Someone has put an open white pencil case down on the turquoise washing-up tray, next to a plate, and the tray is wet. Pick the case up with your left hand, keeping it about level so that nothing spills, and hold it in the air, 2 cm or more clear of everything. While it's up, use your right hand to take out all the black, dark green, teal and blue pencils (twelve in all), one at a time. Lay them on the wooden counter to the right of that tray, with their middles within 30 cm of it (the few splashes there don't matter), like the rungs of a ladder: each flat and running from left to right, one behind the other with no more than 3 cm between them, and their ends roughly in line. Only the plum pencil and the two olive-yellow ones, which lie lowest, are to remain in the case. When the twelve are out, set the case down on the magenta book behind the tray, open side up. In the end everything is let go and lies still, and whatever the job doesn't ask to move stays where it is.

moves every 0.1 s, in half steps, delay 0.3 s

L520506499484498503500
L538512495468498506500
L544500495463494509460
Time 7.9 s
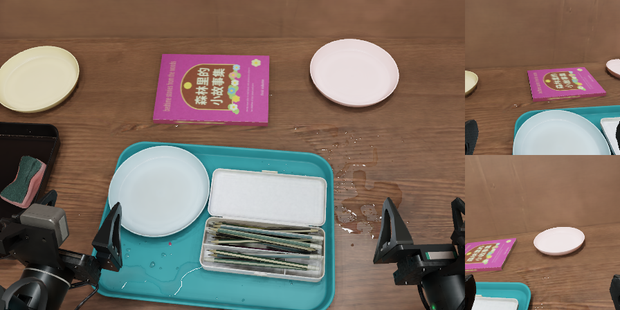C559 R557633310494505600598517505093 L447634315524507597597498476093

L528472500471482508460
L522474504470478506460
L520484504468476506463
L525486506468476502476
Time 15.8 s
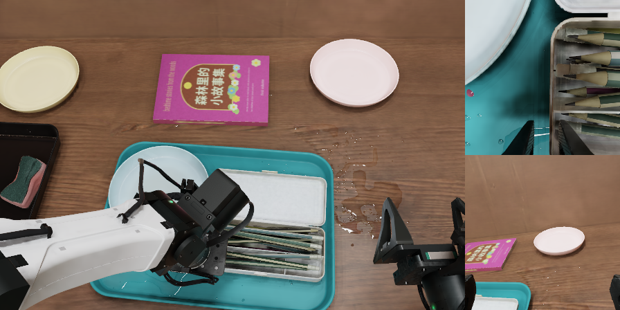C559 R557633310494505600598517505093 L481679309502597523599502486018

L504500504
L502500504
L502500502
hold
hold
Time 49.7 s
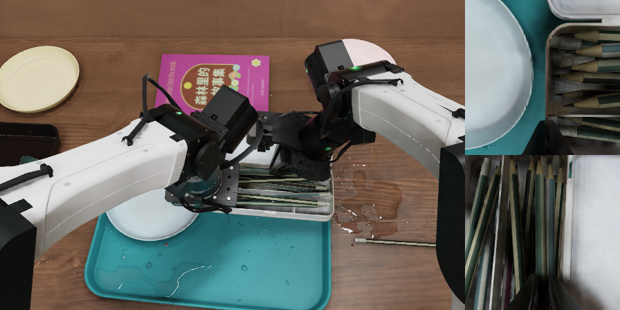C559 R512663339450586501505501600010 L485664329500597523599502490002

R502496502
R500496502
R500496502
R500496502
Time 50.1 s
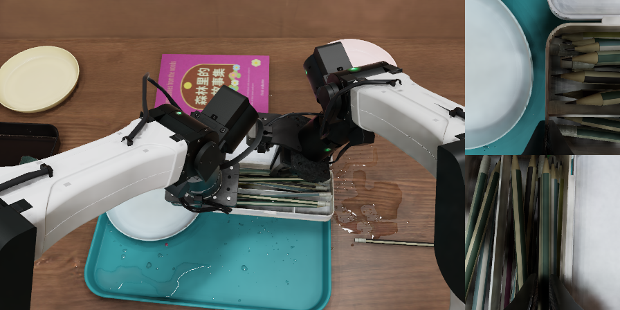C559 R512663338450586501505502600010 L485664329500597523599502490002

R502496502
R500496502
R500496500
R500496502
R500496502
R500496502
R500496500
R500496500
R500494500
R500494500
R500494500
R500494500
R500494500
R500494500
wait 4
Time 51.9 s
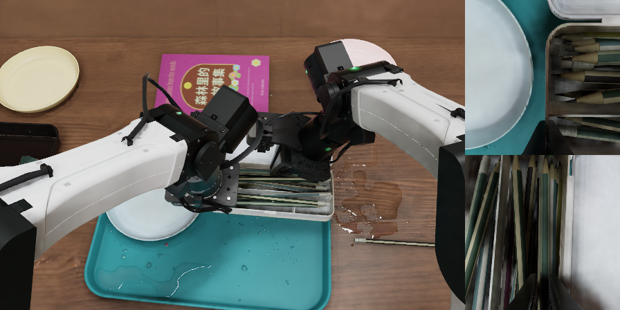C559 R513663339450587502505501600010 L485664329500597523599502490002

R500500500500500500490
R500500500500500500490
hold
hold
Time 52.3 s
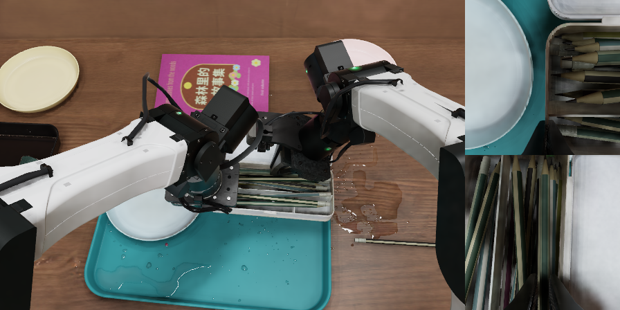C559 R513663339450587502505501600005 L485664329500597523599502490002

hold
R500496500
R500492500
R500484502504500500500
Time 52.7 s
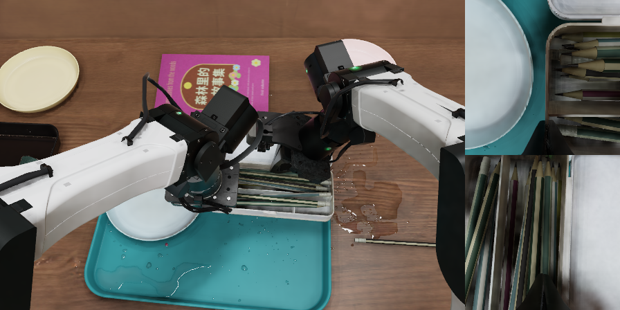C559 R513662339450586502505501600000 L485664329500597523599502490002

R500478502
R504466502508500501500
R510458501510500503500
R531456488506502502500
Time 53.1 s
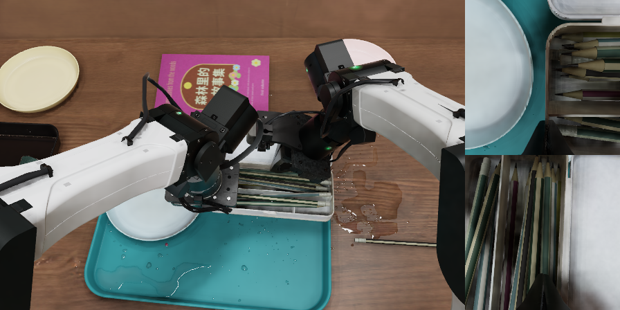C559 R513662339450586502505500600000 L485664329500597523599502490002

R552458474498504500500
R549478478
R538490465
R526498450494500500500
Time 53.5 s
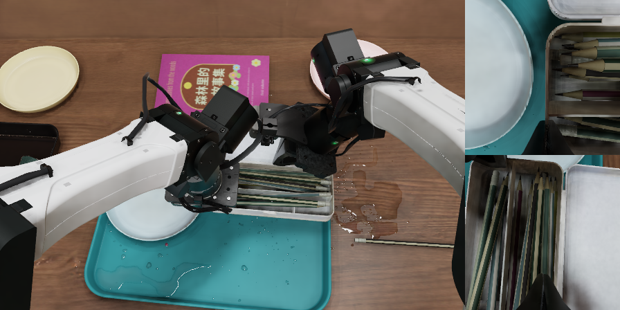C559 R515654338449586506506496600000 L485664329500597523599502490002

R527500438490502501500
R519504456492502501500
R513510459490502501500
R511516459490502501500
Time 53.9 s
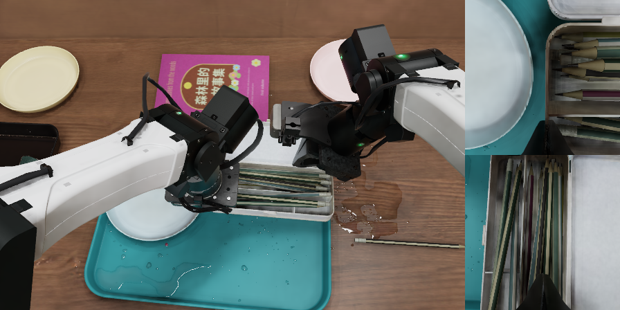C559 R521649333450586508508496600000 L485664329500597523599502490002

R511516457490502501500
R509514461490502501500
R509514465490502501500
R510516467490504501500
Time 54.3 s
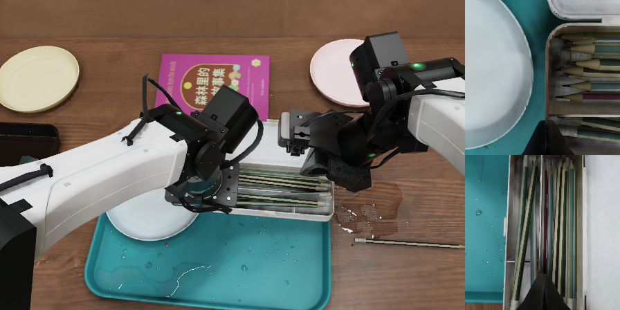C559 R523648329450586508509496600000 L485664329500597523599502490002

R510516467490504501500
R508514467490504501500
R506516471490504501500
R506518477488504501500
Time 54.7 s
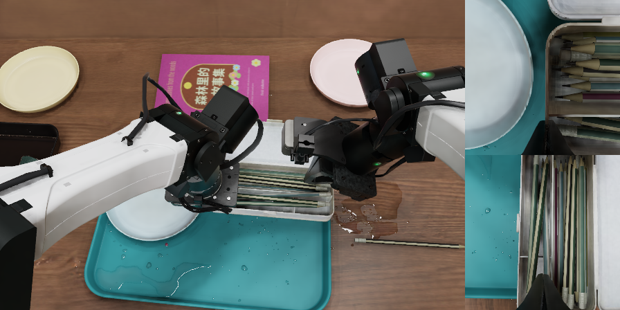C559 R524647325450586508509496600000 L485664329500597523599502490002

R505520482488502501500
R505520484488502501500
R505518486490502501500
R503518486490502501500
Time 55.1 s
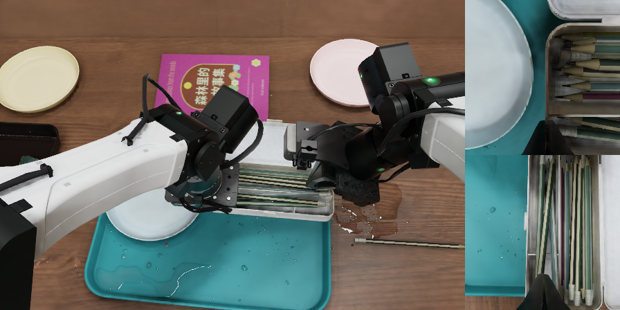C559 R524647323450586508509496600000 L485664329500597523599502490002

R501518488492502501500
R499512492494502502500
R500508496
R500504498
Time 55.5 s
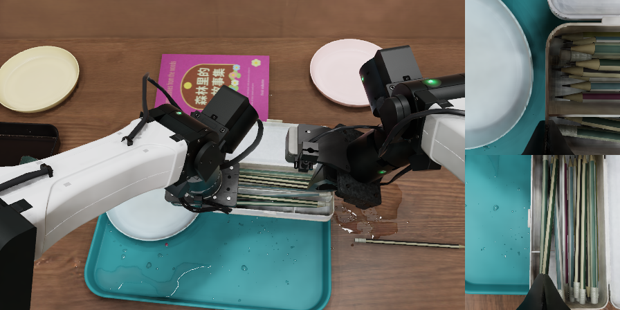C559 R525648322451587506510498600000 L485664329500597523599502490002

hold
hold
hold
hold
